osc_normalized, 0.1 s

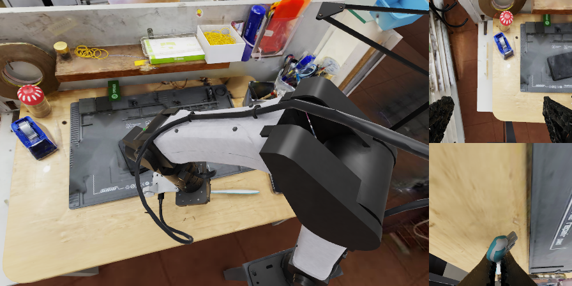R 212 -92 19, -8 -37 -93, 97 -23 1, 6. L 274 285 327, 50 2 -87, -1 -100 -2, 94. Camera 53 2 565, 45 -25 -86, -27 -95 13

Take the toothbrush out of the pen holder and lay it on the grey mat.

[0.000, 0.000, 0.000, 0.001, 0.005, 0.003, 1.00, 0.000, 0.000, 0.000, 0.000, 0.000, 0.000, -1.00]
